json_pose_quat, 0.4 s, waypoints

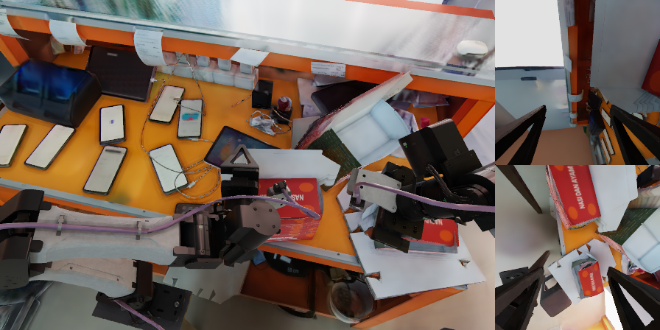R 211 -141 276, 27 28 -92, 96 -12 25, 89. L 248 128 280, 98 18 -9, -9 -1 -100, 89. Camera -97 37 812, 54 12 -83, 22 -97 0
{"right": {"position": [0.211, -0.141, 0.276], "rotation": [0.012, -0.721, -0.663, -0.199], "gripper": 0.089}, "left": {"position": [0.248, 0.128, 0.280], "rotation": [0.521, -0.567, 0.474, -0.428], "gripper": 0.089}}

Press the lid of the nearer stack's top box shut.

{"right": {"position": [0.208, -0.159, 0.302], "rotation": [-0.003, -0.737, -0.636, -0.229], "gripper": 0.090}, "left": {"position": [0.254, 0.143, 0.292], "rotation": [0.536, -0.583, 0.445, -0.418], "gripper": 0.090}}
